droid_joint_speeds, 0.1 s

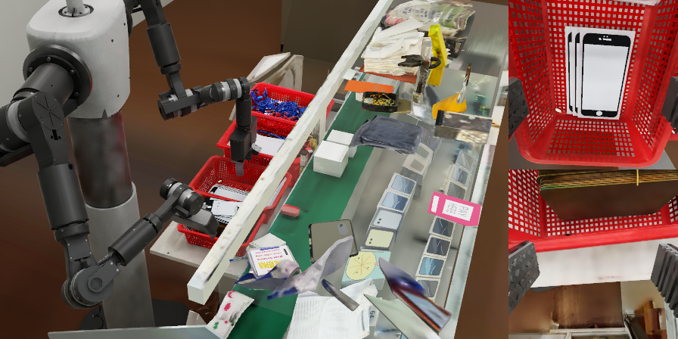R joints -60 51 34 -117 52 71 -11, 352 -182 120, 15 45 -88, 94 -33 -1, 71. L joints -109 -108 143 -97 -6 122 -48, 432 100 159, 0 0 -100, -17 -99 0, 80. Camera 697 -1509 1366, -11 79 -60, 99 14 0

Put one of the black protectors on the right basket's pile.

[0.01, -0.02, -0.01, 0.00, 0.04, -0.03, -0.05, 0.13, 0.12, 0.08, 0.07, 0.03, -0.01, -0.11, 0.04, 0.00]
